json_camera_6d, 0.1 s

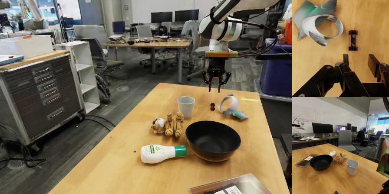R 340 -35 865, -8 100 4, -94 -9 32, 35. Camera 433, -5 -90 -42
{"arm": {"position": [0.340, -0.035, 0.865], "rotation": [-0.322, 0.013, -0.947, -0.944, -0.087, 0.319], "gripper": 0.035}}

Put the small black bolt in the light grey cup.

{"arm": {"position": [0.340, -0.024, 0.867], "rotation": [-0.324, -0.008, -0.946, -0.942, -0.091, 0.324], "gripper": 0.034}}
